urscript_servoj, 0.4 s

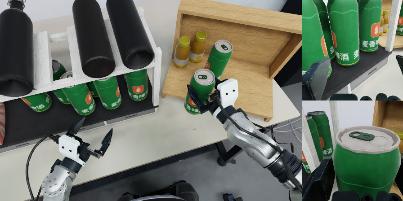R joints -23 -76 23 -20 76 5 -13, 372 -181 202, 95 31 -7, 31 -95 0, 66. L joints -2 22 14 -36 -25 38 -31, 313 122 146, 84 -54 -3, -54 -84 -1, 85. Camera 64 9 681, 49 -8 -87, -16 -99 0
servoj([-0.3943, -1.3195, 0.3945, -0.3494, 1.3322, 0.0904, -0.2322]) # right
rq_move(60) # right
servoj([-0.0290, 0.3910, 0.2498, -0.6331, -0.4277, 0.6595, -0.5436]) # left
rq_move(4) # left

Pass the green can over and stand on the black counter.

servoj([-0.4973, -1.2529, 0.4466, -0.4778, 1.3211, 0.1495, -0.2535]) # right
rq_move(101) # right
servoj([-0.0070, 0.4448, 0.2641, -0.6203, -0.4929, 0.6578, -0.6661]) # left
rq_move(0) # left
